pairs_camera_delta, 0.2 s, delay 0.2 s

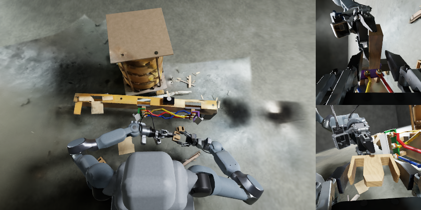R 130 230 1206, -96 -26 7, 26 -80 54, 72. L 113 224 1205, 94 18 29, -34 46 82, 39. Camera 1546, 1 -36 -93

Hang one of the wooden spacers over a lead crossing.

R: position x=+0 y=+0 z=+0 rotation rx=+0.1 ry=-0.1 rz=+0.0 grip=-13 | L: position x=+6 y=+3 z=+2 rotation rx=+0.0 ry=-0.2 rz=+0.6 grip=-32
